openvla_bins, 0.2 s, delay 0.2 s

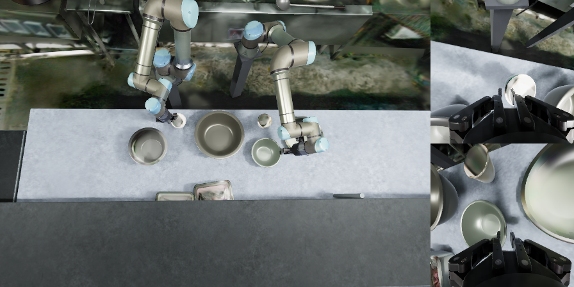R 430 58 1553, -40 17 90, 91 7 40, 27. L -282 -142 1554, 13 17 98, 97 -20 -9, 24. Camera 1600, 4 -21 -98

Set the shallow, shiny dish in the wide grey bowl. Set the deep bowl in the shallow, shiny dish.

164 108 130 127 117 121 80 100 142 112 129 137 130 71
